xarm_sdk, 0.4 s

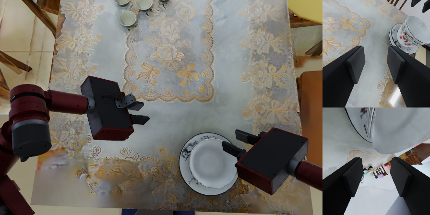R 337 -227 154, 41 63 -66, -62 72 31, 43. L 405 20 159, 8 -67 -74, -88 -39 26, 35. Camera 264 -62 787, 24 4 -97, 3 -100 -3
right.set_servo_cartesian([336.6, -227.2, 154.3, 154.6, 43.4, -157.4])
right.set_gripper_position(469)
left.set_servo_cartesian([404.5, 19.8, 158.7, 160.6, -38.5, -54.0])
left.set_gripper_position(384)

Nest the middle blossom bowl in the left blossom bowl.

right.set_servo_cartesian([383.7, -186.7, 178.8, 156.6, 45.6, -155.5])
right.set_gripper_position(652)
left.set_servo_cartesian([404.5, 19.7, 158.8, 160.6, -38.5, -54.1])
left.set_gripper_position(386)
